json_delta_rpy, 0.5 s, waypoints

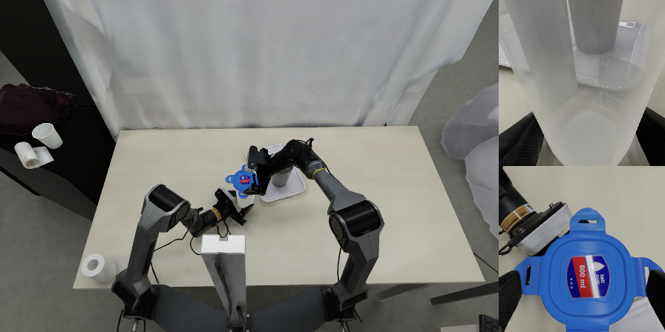R 348 -21 193, 5 64 -77, 100 -8 0, 98. L 346 -2 33, 62 -70 -35, -75 -66 -1, 70. Camera -119 -32 990, 54 1 -84, 1 -100 0

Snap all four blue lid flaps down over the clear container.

{"right": {"position": {"x": 3.1, "y": 0.0, "z": -3.0}, "rotation": {"roll": 0.1, "pitch": -0.8, "yaw": -0.6}, "grip": 1.00}, "left": {"position": {"x": -0.2, "y": -0.1, "z": 0.1}, "grip": 0.55}}
